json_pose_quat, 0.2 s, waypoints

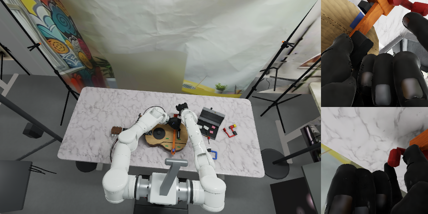R 630 -105 109, 0 35 -94, -100 -1 0, 29, tips 17 -135 208, 30 -158 195, 12 -122 113, 25 -126 115, 25 -115 98. L 518 -70 87, 15 3 -99, -3 -100 -3, 15, tips -8 153 187, 1 165 190, -9 130 109, -4 126 98, 9 126 85. Camera -80 13 1416, 50 3 -87, 7 -100 0
{"right": {"position": [0.630, -0.105, 0.109], "rotation": [0.125, -0.698, 0.694, 0.124], "gripper": 0.029, "thumb": [0.017, -0.135, 0.208], "index": [0.030, -0.158, 0.195], "middle": [0.012, -0.122, 0.113], "ring": [0.025, -0.126, 0.115], "little": [0.025, -0.115, 0.098]}, "left": {"position": [0.518, -0.070, 0.087], "rotation": [0.015, -0.997, 0.016, -0.075], "gripper": 0.015, "thumb": [-0.008, 0.153, 0.187], "index": [0.001, 0.165, 0.190], "middle": [-0.009, 0.130, 0.109], "ring": [-0.004, 0.126, 0.098], "little": [0.009, 0.126, 0.085]}}

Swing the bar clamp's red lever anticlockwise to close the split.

{"right": {"position": [0.629, -0.106, 0.105], "rotation": [0.125, -0.696, 0.696, 0.125], "gripper": 0.032, "index": [0.030, -0.157, 0.194]}, "left": {"gripper": 0.000, "thumb": [-0.009, 0.154, 0.187], "index": [0.001, 0.166, 0.190]}}
